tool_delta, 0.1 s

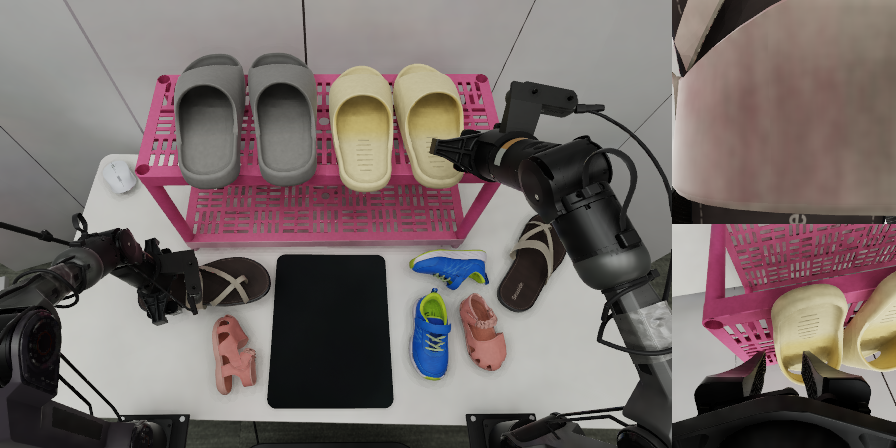R 205 492 382, -8 72 69, -98 -16 6, 35. L -311 803 269, 10 99 5, 27 2 -96, 77. Camera 866, 1 89 46, 100 -1 0

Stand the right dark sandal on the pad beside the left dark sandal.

R514478495510505501501 L538505487510501485460
